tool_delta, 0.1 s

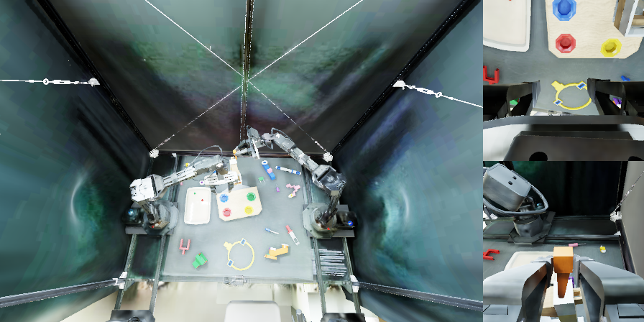R -6 918 501, -93 32 -19, -15 13 98, 17. L -70 966 302, 4 97 -25, 98 1 20, 53. Camera 1240, 2 90 44, 100 -2 0

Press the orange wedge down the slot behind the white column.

R505508503499505491483 L500500500500500500501
